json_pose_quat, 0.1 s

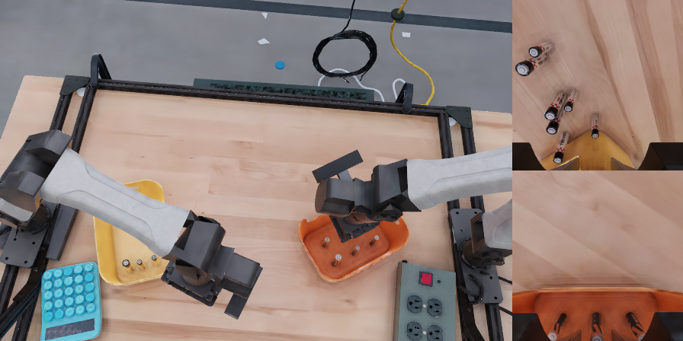R 20 -190 49, 28 17 -94, 53 -85 1, 33. L -92 138 88, 4 9 -100, -93 37 0, 34. Camera -307 -7 967, 44 1 -90, 7 -100 2
{"right": {"position": [0.020, -0.190, 0.049], "rotation": [0.044, -0.947, -0.272, -0.162], "gripper": 0.033}, "left": {"position": [-0.092, 0.138, 0.088], "rotation": [0.040, -0.560, 0.827, 0.027], "gripper": 0.034}}

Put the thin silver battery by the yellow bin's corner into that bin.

{"right": {"position": [0.020, -0.194, 0.075], "rotation": [0.043, -0.943, -0.288, -0.164], "gripper": 0.032}, "left": {"position": [-0.093, 0.138, 0.071], "rotation": [0.037, -0.562, 0.826, 0.023]}}
